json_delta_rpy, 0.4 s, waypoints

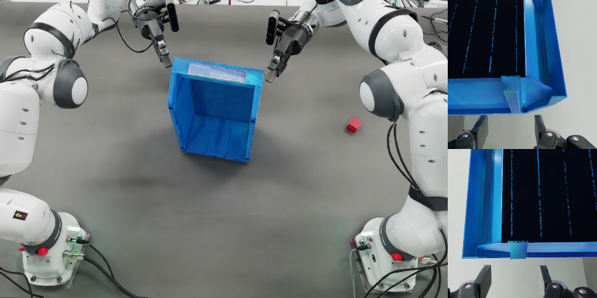R 425 -140 314, -86 52 -1, 0 0 -100, 52. L 473 170 317, -90 -43 0, 0 0 100, 51. Camera -188 -18 1174, 40 1 -92, 2 -100 0

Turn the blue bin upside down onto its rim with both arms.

{"right": {"position": {"x": -20.7, "y": 12.6, "z": -2.8}, "rotation": {"roll": -0.1, "pitch": 0.2, "yaw": 0.0}}, "left": {"position": {"x": -18.4, "y": -18.5, "z": -3.8}, "rotation": {"roll": 0.0, "pitch": -0.1, "yaw": 0.1}}}
